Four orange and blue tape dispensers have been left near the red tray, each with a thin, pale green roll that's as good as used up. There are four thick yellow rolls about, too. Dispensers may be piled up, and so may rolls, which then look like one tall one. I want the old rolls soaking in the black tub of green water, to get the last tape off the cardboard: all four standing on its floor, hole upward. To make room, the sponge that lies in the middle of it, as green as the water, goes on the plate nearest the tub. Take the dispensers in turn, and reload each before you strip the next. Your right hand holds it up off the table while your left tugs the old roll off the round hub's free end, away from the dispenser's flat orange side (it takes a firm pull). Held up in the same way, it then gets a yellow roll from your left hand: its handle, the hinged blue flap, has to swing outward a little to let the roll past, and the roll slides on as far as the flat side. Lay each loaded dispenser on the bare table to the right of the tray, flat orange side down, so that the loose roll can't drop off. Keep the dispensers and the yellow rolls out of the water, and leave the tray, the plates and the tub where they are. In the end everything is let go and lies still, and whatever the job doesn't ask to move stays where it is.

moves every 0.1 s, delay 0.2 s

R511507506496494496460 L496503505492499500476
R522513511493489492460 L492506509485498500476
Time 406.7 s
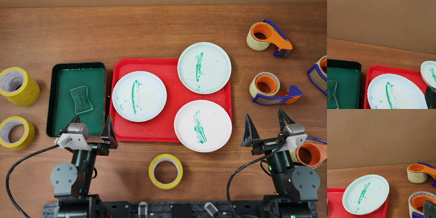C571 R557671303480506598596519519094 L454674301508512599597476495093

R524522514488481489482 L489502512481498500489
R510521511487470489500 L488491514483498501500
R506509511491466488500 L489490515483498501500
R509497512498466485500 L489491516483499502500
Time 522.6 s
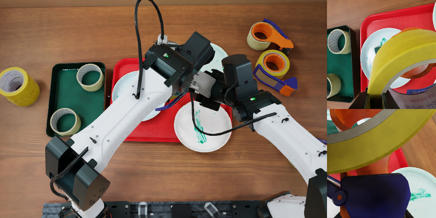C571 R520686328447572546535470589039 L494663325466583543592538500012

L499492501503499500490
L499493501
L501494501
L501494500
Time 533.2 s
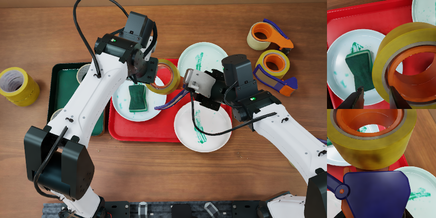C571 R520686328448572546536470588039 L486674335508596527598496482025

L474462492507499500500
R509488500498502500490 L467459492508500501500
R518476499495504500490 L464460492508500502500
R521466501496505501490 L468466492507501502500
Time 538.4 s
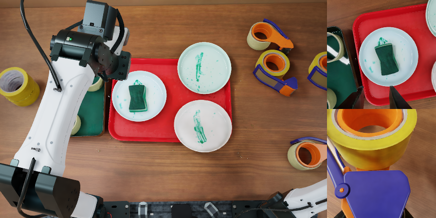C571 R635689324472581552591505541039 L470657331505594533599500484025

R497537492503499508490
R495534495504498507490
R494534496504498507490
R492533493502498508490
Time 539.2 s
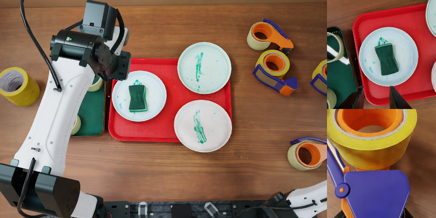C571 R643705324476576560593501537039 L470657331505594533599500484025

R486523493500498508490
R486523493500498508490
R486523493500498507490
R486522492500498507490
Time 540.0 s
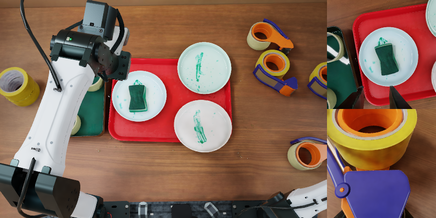C571 R643711324476576560593500537039 L470657331505594533599500484025

R486513493500497507490
R486513494500498507490
R488512494500498506490
R491508496500499505490
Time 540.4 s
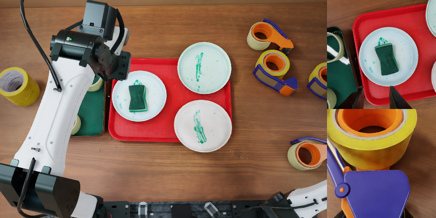C571 R642712323474575560593501538039 L470657331505594533599500484025

R495506497
R497504497
R498504498
R499503498
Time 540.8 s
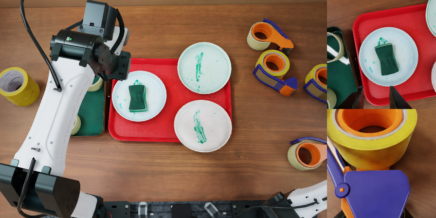C571 R640713322470573561592505539039 L470657331505594533599500484025

R500503498
R500503498
R500503499
R500503499
R500503499
R500503499
R500503499
R500502499
R500502499
R500502499
R500502499
R501502499
R501502498
R501502498499500499520
R501502499499500499520
R500502499499500499517
hold
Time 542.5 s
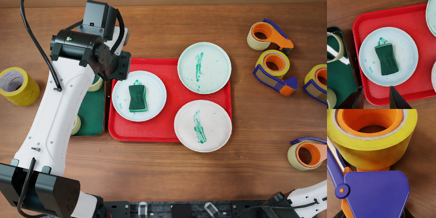C571 R640714322470573561592506539049 L470657331505594533599500484025

R501497502
R501497502
R505487493
R509478484
R511466479502499498500
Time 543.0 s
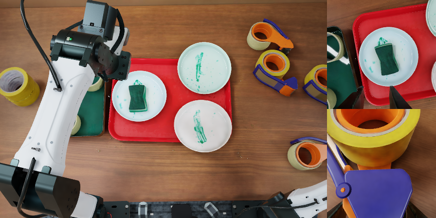C571 R639715321469575559592507539057 L470657331505594533599500484025

R515454481504498493500
R505440481504496488500
R494430480503493485500
R482432472500492484476
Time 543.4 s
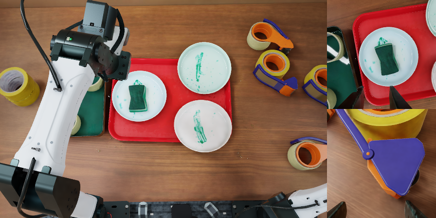C571 R637710312463575555591517538057 L470657331505594533599500484025

R473443465497491485476
R472461463495492487489
R475472466495492488500
R476479468495493489500
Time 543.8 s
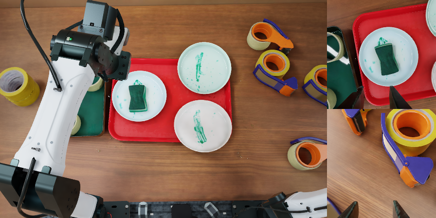C571 R629691303467579551589509545034 L470657331505594533599500484025

R485485476497494491500
R484488476497494491500
R479492472496494491500
R472493467495494491500
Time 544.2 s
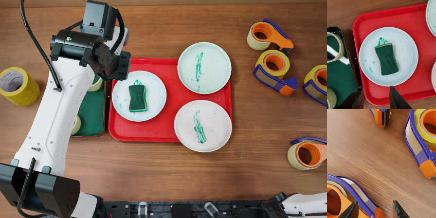C571 R622685294469584544586506550034 L470657331505594533599500484025

R482492475497495491500
R483498476496495492500
R480506473495494492500
R475508469494494492500
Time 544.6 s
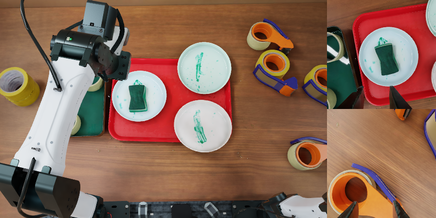C571 R614684286471588538584504555034 L470657331505594533599500484025

R482504475496495492500
R487506480497496493500
R489509483497496495500
R490510485497497495500
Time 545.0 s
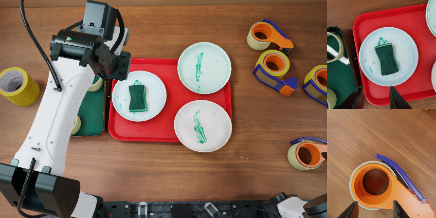C571 R606686278473591532581503559034 L470657331505594533599500484025

R494508488498497494500
R496505490499498494500
R498504491500498495500
R499503493500499495500
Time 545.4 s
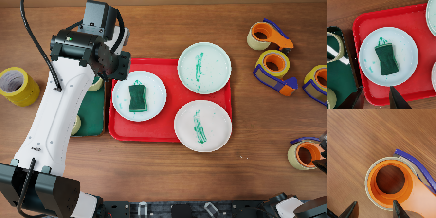C571 R601690274473592528579505562034 L470657331505594533599500484025

R499503494500499495500
R499503494500499495500
R499503493500499495500
R500501495500499496500
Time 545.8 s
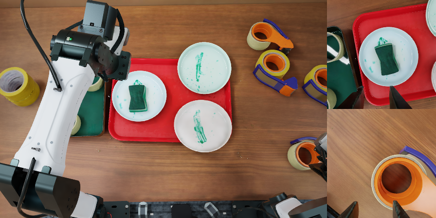C571 R599692271473593527578504562034 L470657331505594533599500484025

R502499497500499496500
R503499499500500496500
R504498499501500496500
R503498499501500496500
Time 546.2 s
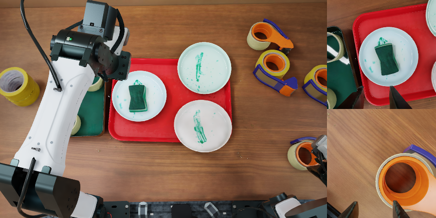C571 R599693270474593526577504563034 L470657331505594533599500484025

R503498499501500496500
R503499499
R502500499
hold
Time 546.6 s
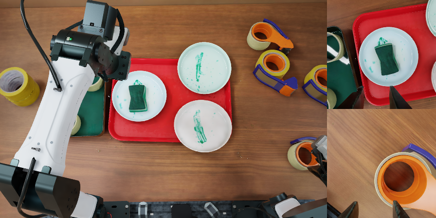C571 R599692270476593526577502563034 L470657331505594533599500484025

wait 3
R498511502
R497523504500499498500
R492529505
R490527505
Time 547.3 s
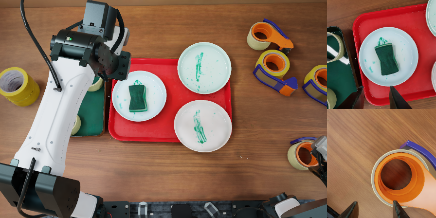C571 R600695270479594527577499563034 L470657331505594533599500484025

R491521505499501502500
R492518505499502502500
R492515505499502503500
R492513505498502504500
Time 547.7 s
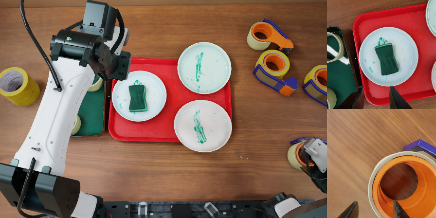C571 R599703272482594528576496564034 L470657331505594533599500484025

R493511505498501504500
R493510504498501504500
R493510504499501503500
R494510504499501503500
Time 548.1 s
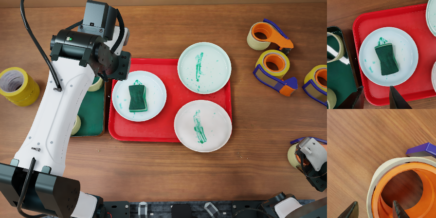C571 R598707273482594528576496564034 L470657331505594533599500484025

R494508503499501503500
R494506503498502503500
R495503502499501503500
R495502502499501503500
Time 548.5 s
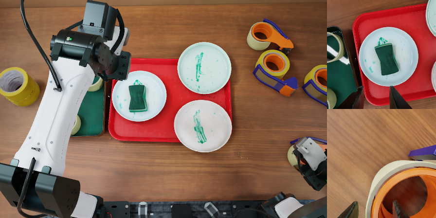C571 R597710274482594528576496564034 L470657331505594533599500484025

R496502501499501503500
R496502501499501503500
R497501501
R498500501
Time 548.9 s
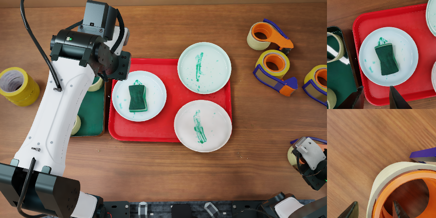C571 R597710274481594527577497564034 L470657331505594533599500484025

R499500501
R499500501500500501466
R500500501500500500466
R500500500500500500485
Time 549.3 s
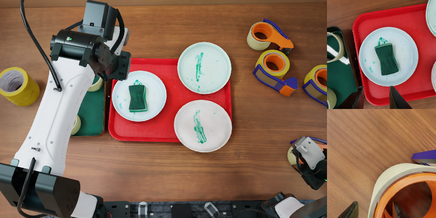C571 R596710274480594527577498564025 L470657331505594533599500484025

R500500500500500500485
R500500500500500500485
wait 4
R499488500 L503500502505506497490
R499476501 L507499504511512494490
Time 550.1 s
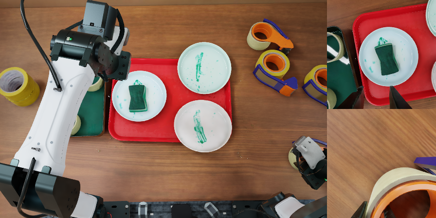C571 R596710274480594527577498563016 L470657331505594533599500484025

R499465505500501500490 L509500502513518492495
R505459513501501498490 L509497497514520492500
R500458520499503500490 L510494497514520492500
R493459524496506504490 L511496495512520492500
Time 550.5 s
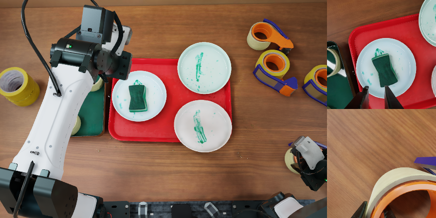C571 R592705273474594523577506563016 L471659334513589543597498475016

R489462524495508505490 L509497495510518493500
R488464526495510507490 L509498495510517493500
R484465526494511509490 L510497496512517493500
R482466527494511510490 L510496495511517493500
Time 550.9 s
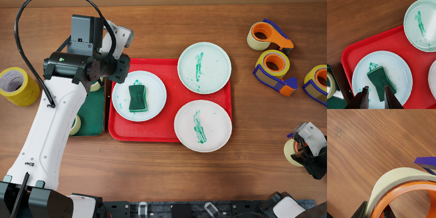C571 R587693278468593516577516562016 L472659334527582551591495459016

R480466529494511510490 L510495494511517493500
R478466530494511512490 L511495495512518493500
R479468528495511511490 L511495495512517493500
R477468529494511512490 L511495494512517493500
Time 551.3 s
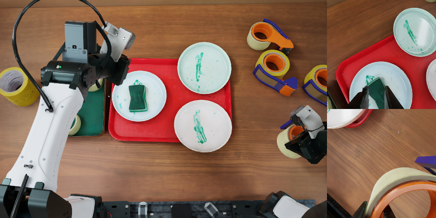C571 R580684285458590508578532554016 L474660335540573555584494447016

R475467529494511513490 L511495494513518492500
R477470528495510513490 L510495493512517493500
R475470528494511513490 L510494493512517492500
R472469529493511514490 L511495494513518492500
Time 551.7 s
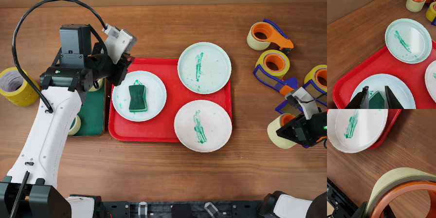C571 R572675292447585501577547544016 L475660337552564557576496435016

R475472527495510513490 L510497494511517493500
R473472528494511514490 L511500493511518493500
R471471529493511516490 L511503495511518492500
R474473526494509514490 L510507494508516493500
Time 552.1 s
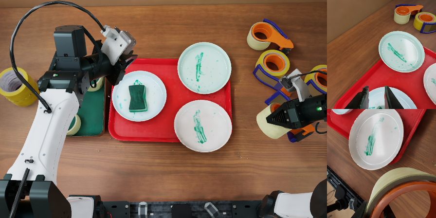C571 R564669300437578497573560532016 L476659338564551557566501425016

R472472527494510515490 L510507494508517493500
R469471529493510516490 L510505495511518492500
R473474525494509515490 L508505494509516493500
R471474526493510516490 L509507492508517492500
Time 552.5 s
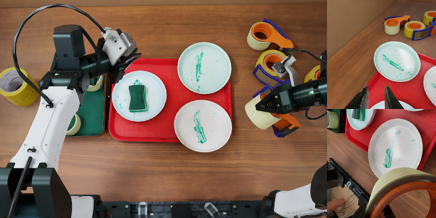C571 R556663307428569495567572520016 L478659339575540553555507416016

R469474527492510518490 L509504494511519492500
R473475525494509516490 L507505493509516493500
R472475527493509517490 L507504493510517492500
R470475530492510518490 L508499494513518491500
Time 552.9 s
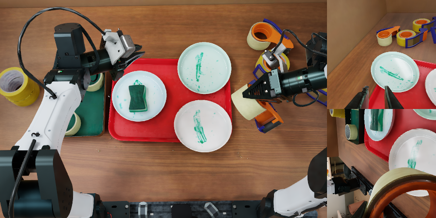C571 R547659314418558493557582507016 L480661341584530545542514411016

R473476526494509516490 L506501494509516492500
R471476525491509518490 L506502494509516492500
R469475527489510519490 L507496496513518492500
R474477523491508517490 L505495496511515493500
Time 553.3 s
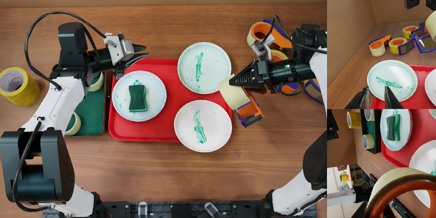C571 R540656322411546496546588496016 L482663342592519535531521407016

R472478521487508519490 L502495495507511495500
R470479523485509520490 L500494494505507497500
R474483514484507518490 L500493495504504498500
R474484506477506518490 L499496496503503498500
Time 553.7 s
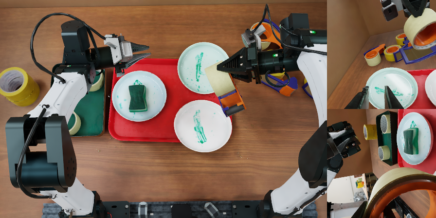C571 R532654332406534502534594492016 L483663343596512525522527406016

R476482508479506518490 L499497497502503498500
R477479505479505517490 L499499497
R485479494477502513490 L498501498
R488483494478501511490 L498501500
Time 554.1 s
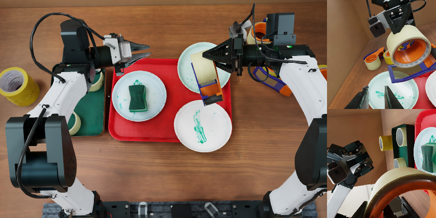C571 R523655341402519508518597485016 L483662342597509523519530406016

R489484498486502510490 L499502500
R489485499488501509490
R490491497486501507490
R492492500488501506490
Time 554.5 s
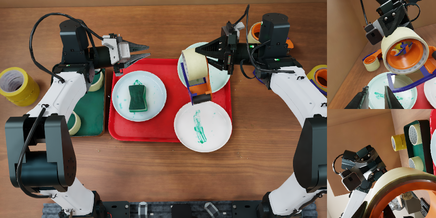C571 R519653344401509509507596473016 L483662342597509522519529406016

R493496502490501505490
R494499504491502504490
R494503505491502504490
R495502505493502503490
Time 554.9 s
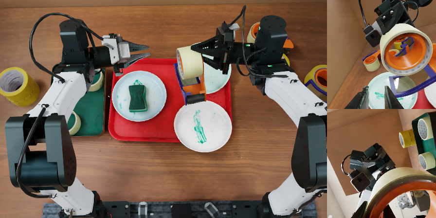C571 R517651344400503509500594466016 L483662342597509522519530406016

R497501505494502502490
R499499504496503501490
R500498503
R500498503
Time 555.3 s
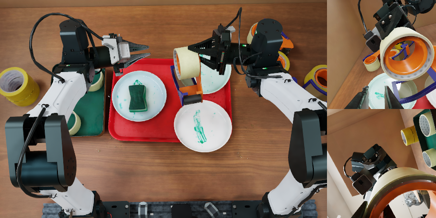C571 R515652345400501509497592460016 L483662342597508522519530406016

R500497503
R500496503
R500497502
R500497501
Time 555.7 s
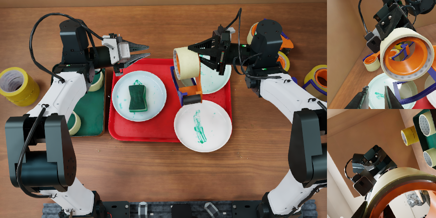C571 R515652345400501510497591459016 L483662342597509522519530406016

R500497500
R500497500
R500497499
R500497499
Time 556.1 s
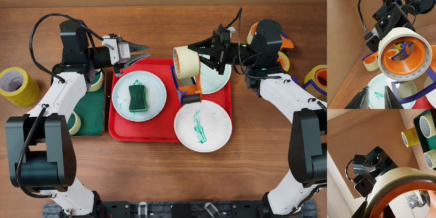C571 R515652346401501511496591459016 L483662342597509522519530406016

R500498499
R500498499
R500498499
R500498499
R500498499
R500498500
R500498500
R501498500
R501498500
R500498500
R500498500
R501498500
R500498500
R500498500 L510503503496500498500
L520506505493500496500
L528511505487500496500
L533513503483500496500
L527508502487500497500
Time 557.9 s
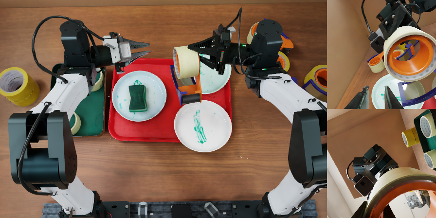C571 R515652346401501511496591459016 L484663344597506524520533408016

L522504503490499498500
L519503503493499499500
L518502502496500500500
L517501502
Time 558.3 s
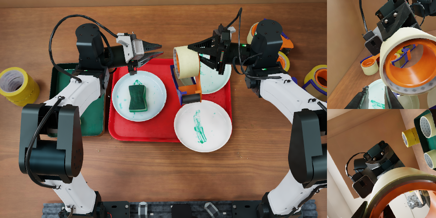C571 R515652346401501511496591459016 L492665345597506523521522405016

L515498503
L514497503
L514495503
L515493504
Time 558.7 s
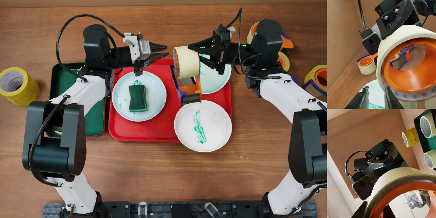C571 R515652346401501511496591459016 L495667345597507523521518404016

L514492504
L512491504
L509490504503500499500
L508489503504501499500
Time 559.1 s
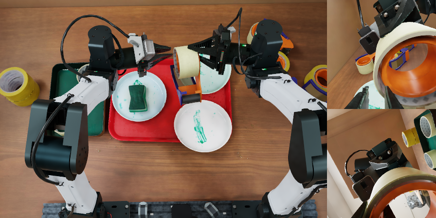C571 R515652346401501511496591459016 L498668345597508523521516404016

L507490503
L507492502
L507491502
L506492501
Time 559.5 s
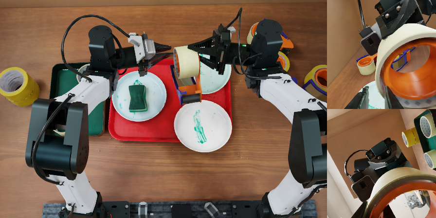C571 R515652346401501511496591459016 L498668345597507523522517404016

L504495501
L502497501501500500484
L501498501500500500484
L500499501500499500494
